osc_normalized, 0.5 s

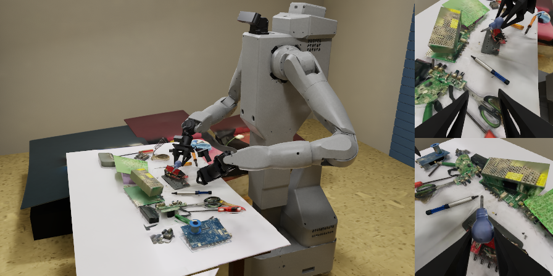R 480 -47 98, 48 60 -64, 76 -65 -3, 37. L 452 215 129, 24 -72 -65, -94 -35 4, 50. Camera 991 1686 888, -33 -88 -34, -93 36 0

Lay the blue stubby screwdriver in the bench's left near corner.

[-0.425, 0.329, 0.081, -0.043, 0.021, 0.778, 0.46, -0.337, -0.498, 0.126, 0.047, -0.049, -0.495, -0.12]
